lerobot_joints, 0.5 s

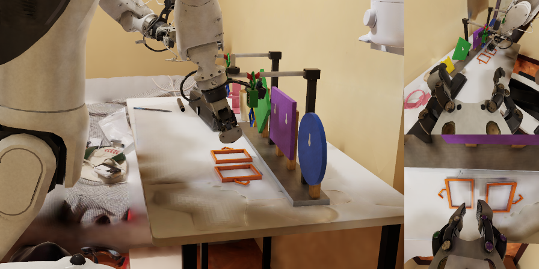R joints 11 -105 -48 -74 92 45 -7, 411 73 68, 34 2 -94, 6 -100 0, 25. L joints 6 12 29 -95 49 -40 49, 323 399 273, 61 -76 -23, -78 -63 2, 99. Camera 215 -1115 445, 10 95 -29, 99 -10 0
{"right_j1.pos": 11.1, "right_j2.pos": -104.5, "right_j3.pos": -47.9, "right_j4.pos": -74.2, "right_j5.pos": 91.8, "right_j6.pos": 44.6, "right_j7.pos": -6.5, "right_grip.pos": 21, "left_j1.pos": 5.6, "left_j2.pos": 12.4, "left_j3.pos": 29.0, "left_j4.pos": -95.0, "left_j5.pos": 49.3, "left_j6.pos": -40.1, "left_j7.pos": 49.3, "left_grip.pos": 82}

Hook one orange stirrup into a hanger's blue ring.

{"right_j1.pos": 7.7, "right_j2.pos": -106.0, "right_j3.pos": -50.0, "right_j4.pos": -70.0, "right_j5.pos": 90.0, "right_j6.pos": 43.5, "right_j7.pos": -5.3, "right_grip.pos": 20, "left_j1.pos": 5.6, "left_j2.pos": 12.4, "left_j3.pos": 29.0, "left_j4.pos": -95.0, "left_j5.pos": 49.3, "left_j6.pos": -40.1, "left_j7.pos": 49.3, "left_grip.pos": 83}
